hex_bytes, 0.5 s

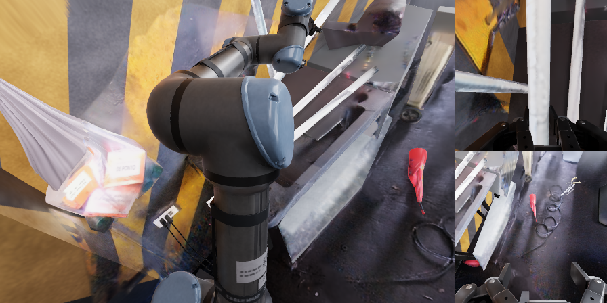R 430 340 102, 25 89 39, 87 -3 -49, 88. L 92 535 806, -8 88 46, 73 37 -58, 31. Camera 736, -19 76 62, 97 24 0

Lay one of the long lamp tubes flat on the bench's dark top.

8008008008008008000007A3881942797757847FE9
